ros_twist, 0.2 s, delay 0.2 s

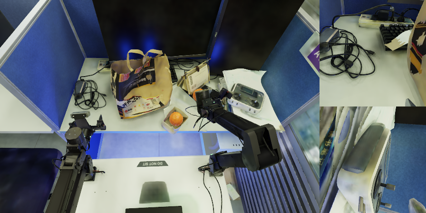R 302 -382 161, 51 -81 -29, 19 -22 96, 86. L 236 300 117, 97 2 -24, 4 -100 7, 87. Camera -193 -13 838, 56 -3 -83, -3 -100 2

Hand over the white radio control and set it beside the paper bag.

right_twist: {linear: {x: 0.012, y: 0.008, z: -0.024}, angular: {x: -0.06, y: -0.04, z: -0.07}}
right_gripper: {position: 0.087}
left_twist: {linear: {x: 0.000, y: 0.000, z: 0.000}, angular: {x: 0.00, y: 0.00, z: 0.00}}
left_gripper: {position: 0.087}
